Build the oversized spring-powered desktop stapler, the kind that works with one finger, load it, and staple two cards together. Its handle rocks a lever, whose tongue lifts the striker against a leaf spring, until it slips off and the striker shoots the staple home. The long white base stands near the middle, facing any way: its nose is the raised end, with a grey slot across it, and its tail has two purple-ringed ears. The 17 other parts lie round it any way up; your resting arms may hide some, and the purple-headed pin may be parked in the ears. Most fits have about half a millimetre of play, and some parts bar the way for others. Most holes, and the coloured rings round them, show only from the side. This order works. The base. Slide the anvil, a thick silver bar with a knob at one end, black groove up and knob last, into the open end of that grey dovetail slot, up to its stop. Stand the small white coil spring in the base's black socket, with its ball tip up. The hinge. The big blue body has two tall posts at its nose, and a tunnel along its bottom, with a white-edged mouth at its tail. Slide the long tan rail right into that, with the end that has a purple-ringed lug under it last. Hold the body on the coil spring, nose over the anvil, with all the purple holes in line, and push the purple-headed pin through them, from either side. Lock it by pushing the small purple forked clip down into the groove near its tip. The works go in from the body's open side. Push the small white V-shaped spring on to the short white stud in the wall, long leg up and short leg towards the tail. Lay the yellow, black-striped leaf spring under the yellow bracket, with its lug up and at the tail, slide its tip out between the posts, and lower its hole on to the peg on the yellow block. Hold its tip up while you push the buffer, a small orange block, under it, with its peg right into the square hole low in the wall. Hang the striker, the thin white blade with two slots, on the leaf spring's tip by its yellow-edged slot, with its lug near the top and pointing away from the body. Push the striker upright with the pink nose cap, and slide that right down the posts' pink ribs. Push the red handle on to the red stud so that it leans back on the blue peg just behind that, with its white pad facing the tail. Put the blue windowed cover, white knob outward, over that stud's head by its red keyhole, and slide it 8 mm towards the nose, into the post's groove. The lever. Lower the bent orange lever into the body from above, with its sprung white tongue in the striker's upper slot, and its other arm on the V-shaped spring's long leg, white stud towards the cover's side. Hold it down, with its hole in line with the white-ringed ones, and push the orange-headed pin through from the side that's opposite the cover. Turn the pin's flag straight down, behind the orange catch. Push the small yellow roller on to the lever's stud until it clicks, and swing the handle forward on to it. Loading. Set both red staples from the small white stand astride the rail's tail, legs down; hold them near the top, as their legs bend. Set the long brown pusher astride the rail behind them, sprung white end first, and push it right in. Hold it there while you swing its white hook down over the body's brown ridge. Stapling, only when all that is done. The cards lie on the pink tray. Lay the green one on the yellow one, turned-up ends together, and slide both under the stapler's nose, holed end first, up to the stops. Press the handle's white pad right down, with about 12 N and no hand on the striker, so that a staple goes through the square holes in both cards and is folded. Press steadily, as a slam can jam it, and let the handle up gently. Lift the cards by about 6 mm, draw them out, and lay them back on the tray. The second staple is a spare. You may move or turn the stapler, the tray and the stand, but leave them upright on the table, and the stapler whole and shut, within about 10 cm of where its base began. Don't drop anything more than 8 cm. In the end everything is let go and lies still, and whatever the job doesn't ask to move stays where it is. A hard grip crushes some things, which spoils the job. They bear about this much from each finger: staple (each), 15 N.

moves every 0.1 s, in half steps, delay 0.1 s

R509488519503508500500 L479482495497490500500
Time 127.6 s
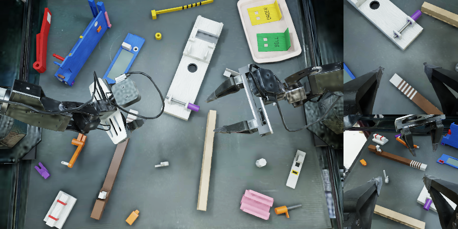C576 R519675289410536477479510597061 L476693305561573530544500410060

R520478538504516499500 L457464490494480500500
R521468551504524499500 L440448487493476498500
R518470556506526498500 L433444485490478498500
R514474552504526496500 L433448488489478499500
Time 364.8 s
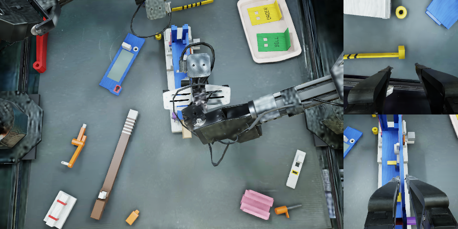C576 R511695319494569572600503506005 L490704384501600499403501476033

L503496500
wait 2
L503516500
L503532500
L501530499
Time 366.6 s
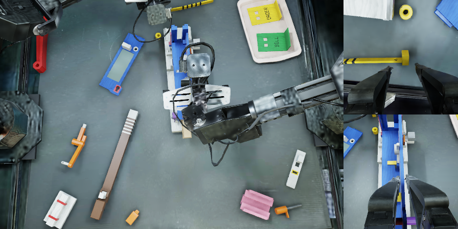C576 R511695319494569572600503506004 L491710385503600500403503476033

L493532495495500507500
L497522497
L500508500
hold
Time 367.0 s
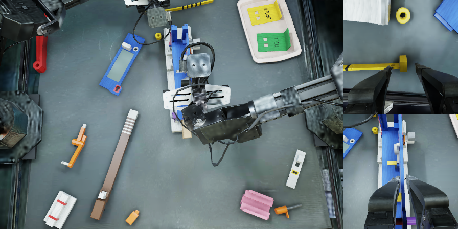C576 R511695319494569572600503506004 L490715384501600498403500476033

hold
hold
hold
hold
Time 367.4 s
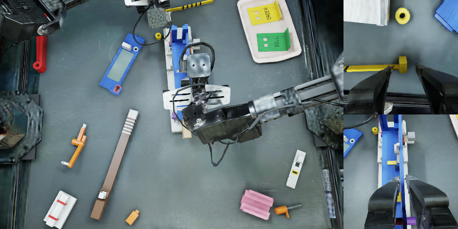C576 R511695319494569572600503506004 L490715384500600498403500476033

L504496502501498499467
L501498501501500499467
L501500499500500500481
L501498499500500500489
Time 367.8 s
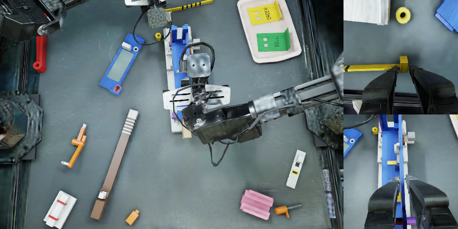C576 R511695319494569572600503506004 L490715384501600498403500476011

L501498499500500500489
L501498499500500500489
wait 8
R500500500500500500515 L500476500
R499498501500500500515 L501452501
R500500500500500500512 L496428496
L494410490502500496490
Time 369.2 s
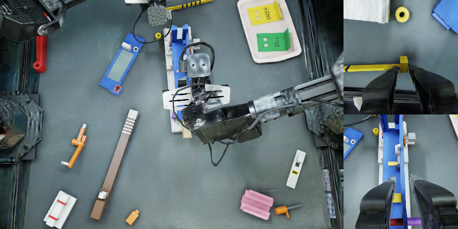C576 R510694320494568573600503506018 L489711384499600497403498476011

L491402487503500495490
L490398482506498489490
L487400474508496488490
L484404466508494488490
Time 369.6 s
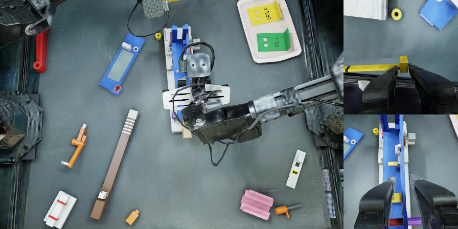C576 R510694320494568573600503506018 L487696382502600499403502474011

L488432471505496493490
L491436465506492486490
L488434460508488482490
L491426454511488477490
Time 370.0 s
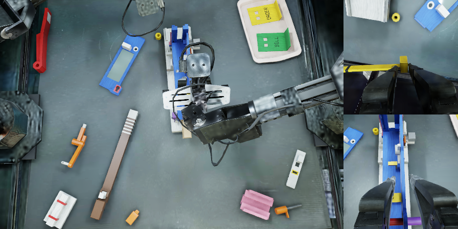C576 R510694319494569572600503506018 L485685377509600504405510469011

L497434449513486472490
L503446444513482467490
L510458443512478462490
L513470443511478461490
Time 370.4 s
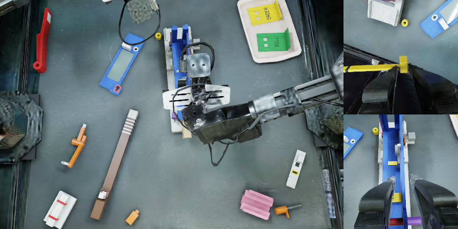C576 R510694319494569572600503506018 L486674369526596514413529460011

L516484443507480459490
L516492448505480461490
L518500451501480459490
L519506449499480460490
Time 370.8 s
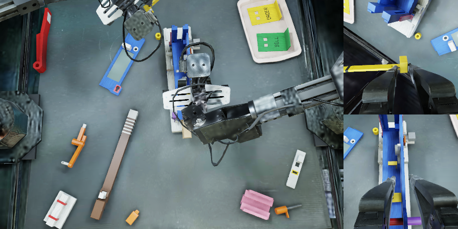C576 R510694319494569572600503506018 L488671361545586522429550451011

L517510447495480459490
L517514447494482460490
R501486483 L516516448492482458490
R502472466 L513518448490482458490
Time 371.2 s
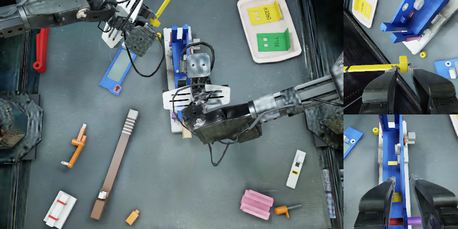C576 R511694319494569572600503505018 L491672353562574527450563441011

R504450451496496493500 L509522447488484460490
R505438439492492485500 L507524448487486461490
R505452458492494488500 L503518465492492475490
R504460475488494484500 L501520465490492474490
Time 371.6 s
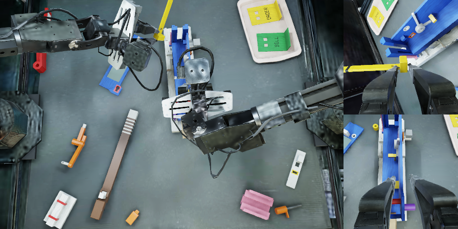C576 R512687311497571570600496508018 L492674345574561528471568432011

R506464486482492473500 L498522456486490469490
R507464496476490470500 L496526447481490463490
R508472506473492470500 L493528442478490463490
R508478515472490471500 L488530444475490463490
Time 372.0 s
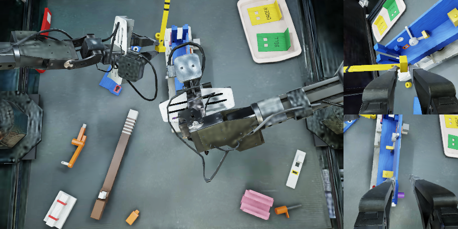C576 R514681308506579561597480517018 L491678337584547528489564424011

R507484517472488471500 L483530445475492463490
R509490522469486474500 L478532445475494466490
R507494523467484475500 L474536443474496467490
R506498527467484478500 L467542441472498471490
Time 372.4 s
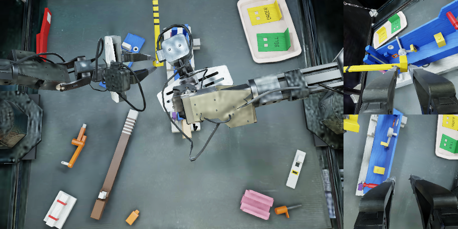C576 R517678311515587547590468531018 L488680329592530526507551414011

R505498530466482482500 L462540443472498471490
R505502533465482485500 L457540442470500473490
R505500533465480488500 L452538443469502474490
R505502536464480492500 L447534443467504475490
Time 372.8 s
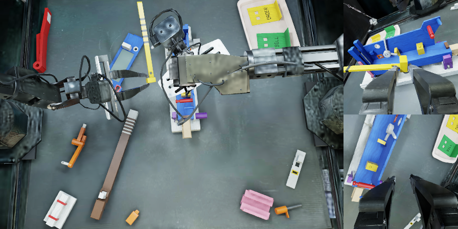C576 R519678316520593531581466548018 L482684319596515522517531406011

R505504536463478495500 L442534444467506475490
R505504539463478498500 L438532443467510478490
R502502538463476504500 L435530445467512481490
R501502540464476508500 L433528442467514484490
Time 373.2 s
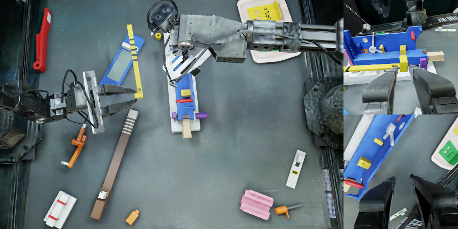C576 R521678323521597513570476567018 L474688310599502516516506402011

R502502541465476509500 L433526442467516487490
R501500537468480512500 L480524462479512495490
R501502531472480514500 L526518490493506501490
R501502526478484514500 L548518506
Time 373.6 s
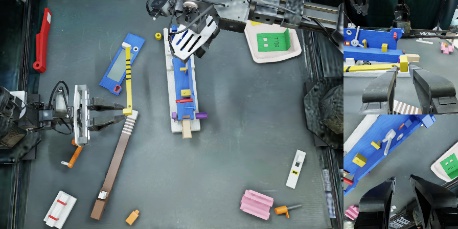C576 R521679330515599497560493579018 L472690302600496508508490401011

R503504521478484514500 L562516512
R504504523479484516500 L569516511502498506490
R503504524481484517500 L569516511502498506490
R503506530479482521500 L566516511502500506490
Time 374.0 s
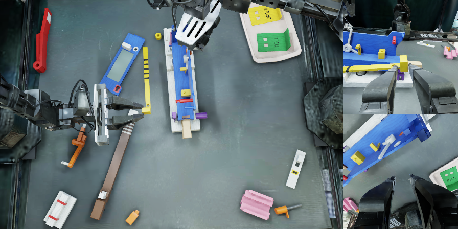C576 R522680335509599487551507586018 L485691303600496508508489401011

R502508533477478526500 L562516512504500504490
R501512537478478533500 L554516513504498504490
R501512537480478534500 L548516511504498504490
R500516533482480537500 L528516507504500504490
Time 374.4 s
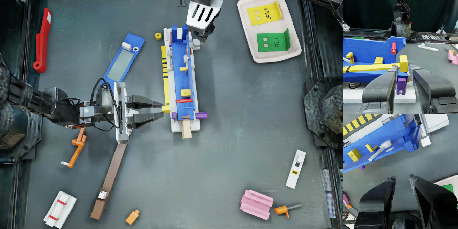C576 R523683342496597476535524590018 L496691304600496508508489401011

R496518528486480539500 L509514508
R493522522489482539500 L498516507504498504490
R493520517492486536500 L495514507
R492516509494490529500 L493516507
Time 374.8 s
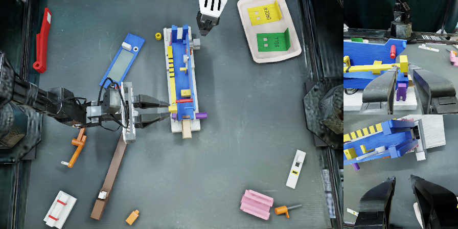C576 R522689348480593468516535592018 L498691304600497508508489401011

R493514504497494521500 L494514505
R492512497498496515500 L494512505
R493512495498496515500 L494508505
R495510494498496515500 L494506502
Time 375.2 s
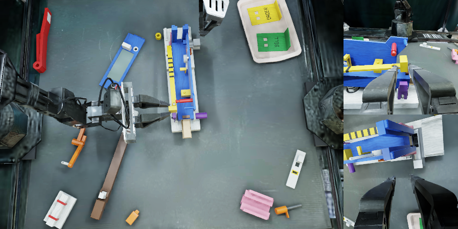C576 R521692348473590467509537593018 L498692305600497509508491401011

R495510497499498514500 L496504501
R495508497498498513500 L497504503
R496504496498500510500 L497504500
R497500497497502505500
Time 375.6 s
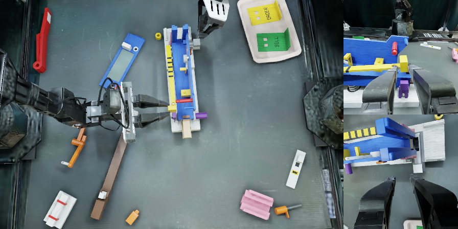C576 R520695348469589466505537593018 L497692305600498509508491401011

R497496497
R497496497
R497496497
R497496497
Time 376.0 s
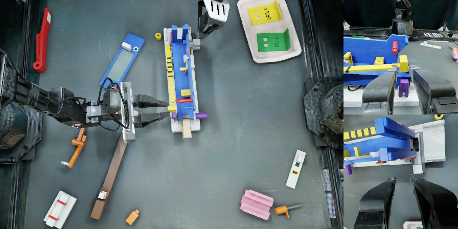C576 R520695348468588466505537593018 L497693305600498509508491401011

hold
R500496497
hold
hold
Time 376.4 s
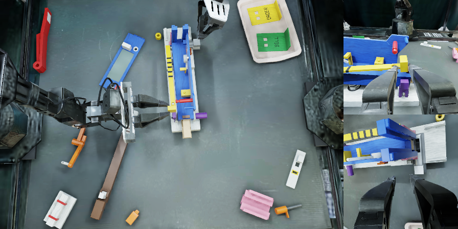C576 R520694348467588465505538592018 L497693305600498509508491401011

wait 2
L501500499503500500490
L503500500508500500490
L503500500507502502490
L504500499
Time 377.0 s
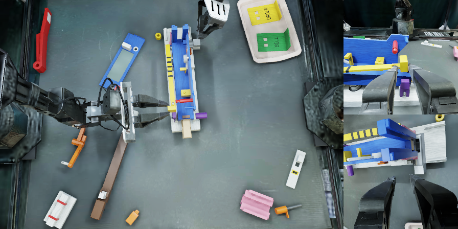C576 R520694348467588465505538592018 L497693305600498509508494401011

hold
L503496500
L504496502
L504496502
L504496502
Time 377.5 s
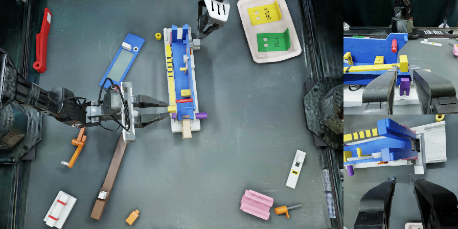C576 R520694348467588465505538592018 L497693305600499508508494400011

L504492502
L503492500
L503494500
L503494500
L501494499
L500496500
hold
L500496497
L503496495500500497490
L502496496
L500498494
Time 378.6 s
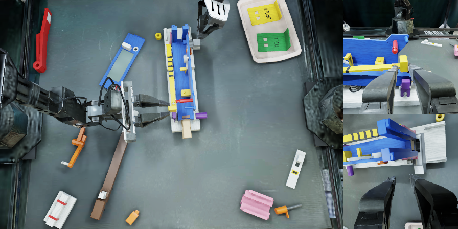C576 R520694348467588465505538592018 L498692305600498509508494401011

L500500494
L502500493
L500500494
L499502493
L500502494
L499502496
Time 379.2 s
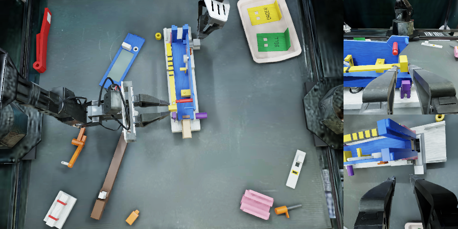C576 R520694348467588465505538592018 L498692305600498508508494400011

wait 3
L506504500
L513502502
L514504504
L514508504
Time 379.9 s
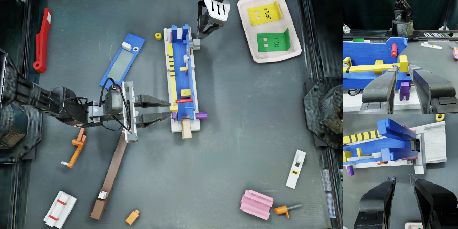C576 R520694348467588465505538592018 L499692305600497508508494400011

L515510505
L514508504
L508508506
L504508504
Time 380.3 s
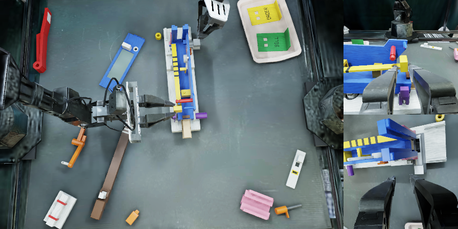C576 R520694348467588465505538592018 L501692304600497508508494400011

L502510506
L502508506
L501508504
L500506506
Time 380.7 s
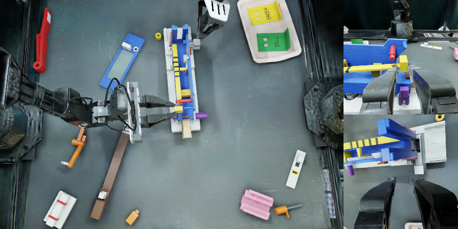C576 R520694348467588465505538592018 L501692304600497508507494400011

L501502507
L501502504
hold
hold
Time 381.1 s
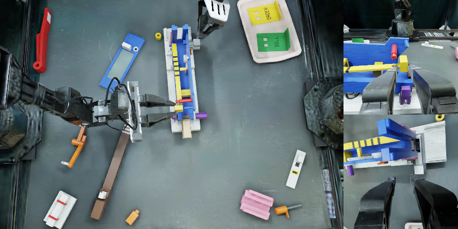C576 R520694348467588465505538592018 L502693305600498508508494400011

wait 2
L504500499
L511500501
L513498502
L514500501
L516500499
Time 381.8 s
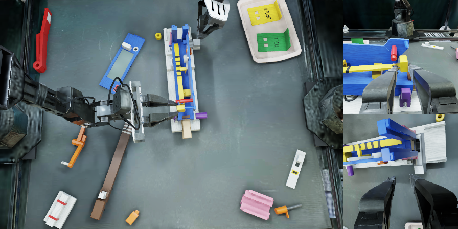C576 R520694348467588465505538592018 L503693305600498508508494400011

L513500502
L508500503
hold
hold
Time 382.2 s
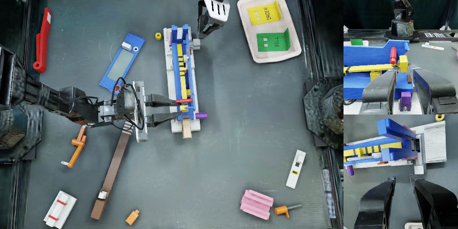C576 R520694348467588465505538592018 L505693305600498508508494400011

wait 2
L501498501501500501490
L501498504
L501498504
L500496503
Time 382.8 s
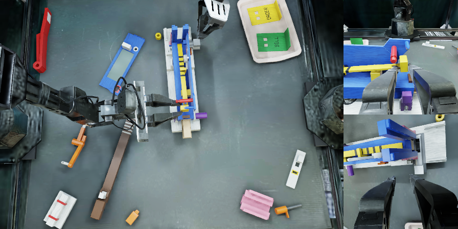C576 R520694348467588465505538592018 L505693306600499508508495400011

L500496503
L500494500
L500494500
L500494500
L499496501
L501494499
L500496500
L500496500
hold
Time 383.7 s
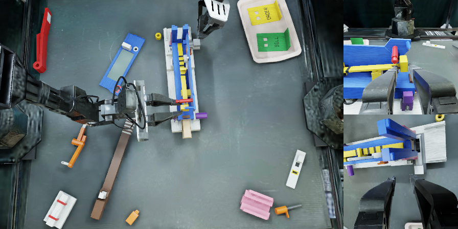C576 R520694348467588465505538592018 L505693306600499508508495400011

L500496500
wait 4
L500500500501500501490
L500500503
L498502507
L498504510
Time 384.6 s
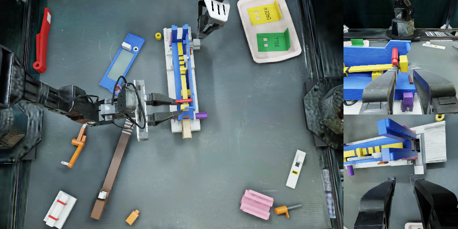C576 R520694348467588465505538592018 L505693306600499508508495400011

L498504510
L498504510
L500504506
L498506504
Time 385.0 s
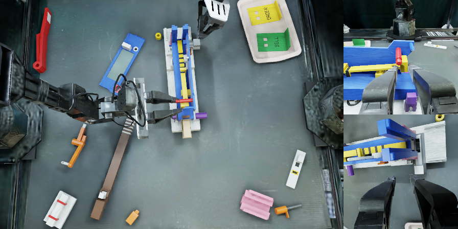C576 R520694348467588465505538592018 L505693307600499508508496400011

L498504504
L500504503
L498504504
L498504504
L498504504
L499504501
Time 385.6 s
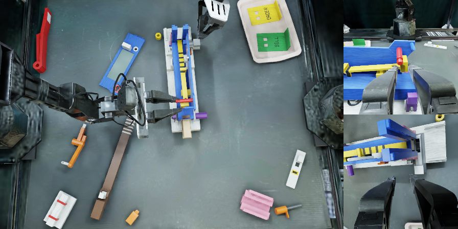C576 R520694348467588465505538592018 L505693308600499508508496400011

L499504499
L499504499
hold
hold
L499504499
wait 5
L498504507
L498504515
L499504520
L496506522
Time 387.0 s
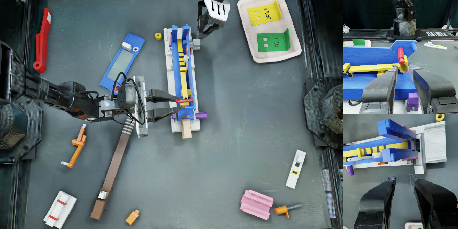C576 R520694348467588465505538592018 L505693309600499508508495400011

L499506523
L497506521
L499504520
L498504513
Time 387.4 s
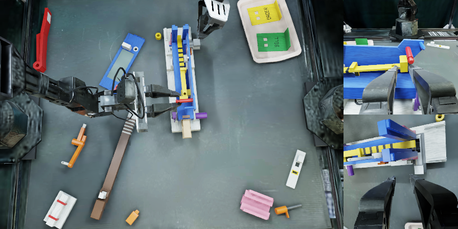C576 R520694348467588465505538592018 L505693312600499508508495400011

L500504506
L500504503
L500504503
L500504503
L500504503
L500504503
L501504501
